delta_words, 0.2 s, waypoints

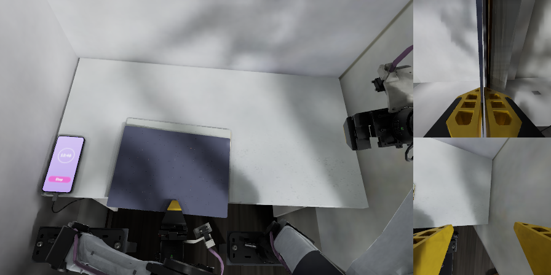R 376 400 213, 29 87 40, 94 -34 8, 94. L -19 685 108, 0 0 100, -3 100 0, 2. Camera 695, 9 91 41, 100 -10 0

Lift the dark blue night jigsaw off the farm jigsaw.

R left 1 tipaway 0 L up 60 tipnear 9 cw 2 tipleft 1 close 2
